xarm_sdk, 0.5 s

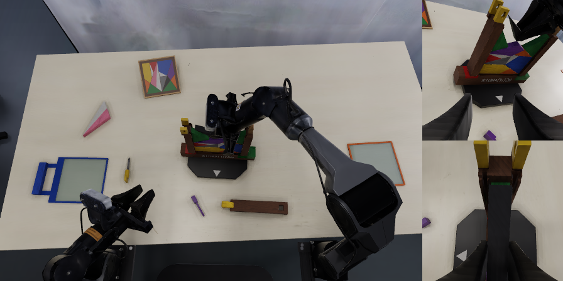R 319 -3 189, 5 53 -84, 100 -9 0, 15. L 155 170 215, 75 -54 -38, -40 -83 40, 33. Camera 7 6 907, 37 0 -93, -3 -100 -1
right.set_servo_cartesian([318.9, -3.5, 189.3, -179.8, -32.3, 84.6])
right.set_gripper_position(131)
left.set_servo_cartesian([154.7, 169.9, 214.7, 133.2, -56.7, 16.0])
left.set_gripper_position(277)

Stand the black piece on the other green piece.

right.set_servo_cartesian([321.8, 4.9, 185.0, -180.5, -31.9, 85.4])
right.set_gripper_position(0)
left.set_servo_cartesian([153.8, 169.0, 214.8, 133.5, -56.7, 15.7])
left.set_gripper_position(282)
